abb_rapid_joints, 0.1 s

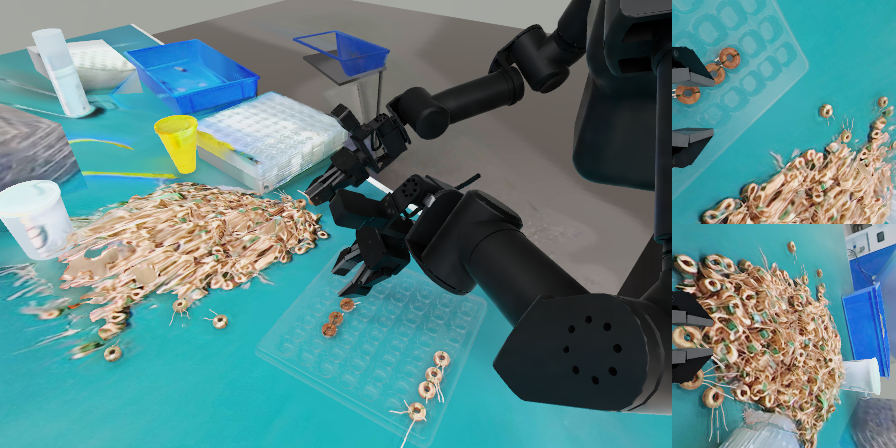R joints -21 -25 48 -81 -30 15 13, 476 4 47, 53 70 -48, 76 -64 -11, 20. L joints 11 47 -42 -125 78 -13 74, 306 228 66, 53 21 -82, 61 -76 20, 38. Camera 110 691 590, 33 -71 -63, -91 -42 0
T_ROB_R: MoveAbsJ [-20.6,-24.5,47.8,-81.0,-29.6,14.6,12.8], vmax, fine, tool0;
T_ROB_R: g_MoveTo 19.7;
T_ROB_L: MoveAbsJ [11.3,47.2,-41.8,-124.9,78.3,-13.3,73.5], vmax, fine, tool0;
T_ROB_L: g_MoveTo 37.9;

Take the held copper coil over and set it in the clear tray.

T_ROB_R: MoveAbsJ [-17.4,-26.5,42.4,-87.2,-41.3,18.2,16.0], vmax, fine, tool0;
T_ROB_R: g_MoveTo 7.0;
T_ROB_L: MoveAbsJ [15.0,46.8,-30.2,-132.3,98.5,-18.7,70.3], vmax, fine, tool0;
T_ROB_L: g_MoveTo 38.4;
